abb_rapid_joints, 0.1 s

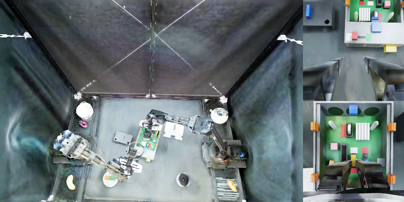R joints -23 33 -12 19 72 -104, 120 3 45, -30 7 -95, 25 97 -1, 6. L joints -27 11 16 31 74 -116, -68 105 106, 51 -12 -85, -23 -97 0, 34. Camera -227 6 1251, 45 -1 -89, 2 -100 2
T_ROB_R: MoveAbsJ [-23.2,33.5,-12.0,19.3,71.8,-104.4], vmax, fine, tool0;
T_ROB_R: g_MoveTo 5.8;
T_ROB_L: MoveAbsJ [-26.6,10.9,15.7,31.0,73.7,-115.7], vmax, fine, tool0;
T_ROB_L: g_MoveTo 33.9;

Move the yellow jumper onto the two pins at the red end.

T_ROB_R: MoveAbsJ [-23.9,32.7,-11.6,19.1,70.4,-104.9], vmax, fine, tool0;
T_ROB_R: g_MoveTo 0.0;
T_ROB_L: g_MoveTo 33.6;
